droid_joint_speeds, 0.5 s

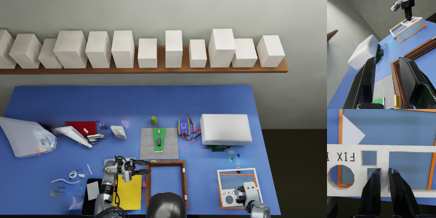R joints 20 -57 -42 -28 40 78 39, 151 -333 54, 38 8 -92, 11 -99 -4, 10. L joints -32 47 -17 23 -45 -49 -85, 251 96 143, 3 -100 0, -78 -3 -63, 30. Camera 49 15 1095, 46 2 -89, 4 -100 -1

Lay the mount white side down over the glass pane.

[-0.08, 0.25, -0.45, -0.23, 0.38, -0.16, 0.42, 1.00, -0.06, 0.13, -0.25, 0.04, -0.13, -0.13, 0.11, 0.64]
